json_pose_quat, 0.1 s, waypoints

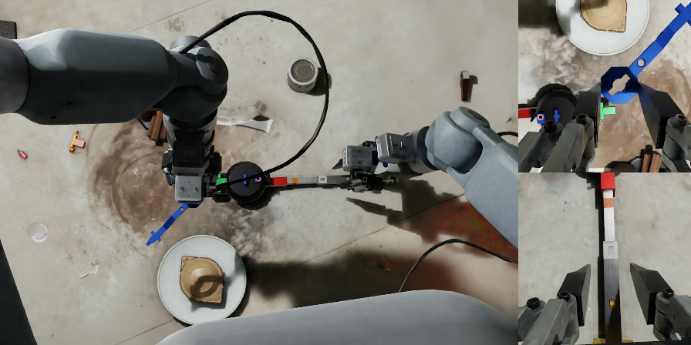R 325 -166 50, 5 53 -85, 99 -10 0, 35. L 300 107 198, -33 12 -94, 14 99 8, 31. Camera 117 19 1204, 20 -3 -98, -14 -99 0
{"right": {"position": [0.325, -0.166, 0.050], "rotation": [0.185, -0.715, -0.643, -0.204], "gripper": 0.035}, "left": {"position": [0.300, 0.107, 0.198], "rotation": [0.171, -0.061, -0.982, -0.052], "gripper": 0.031}}

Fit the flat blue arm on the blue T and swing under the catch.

{"right": {"position": [0.326, -0.166, 0.050], "rotation": [0.186, -0.715, -0.643, -0.204], "gripper": 0.034}, "left": {"position": [0.320, 0.073, 0.163], "rotation": [0.172, 0.084, -0.981, -0.008], "gripper": 0.000}}
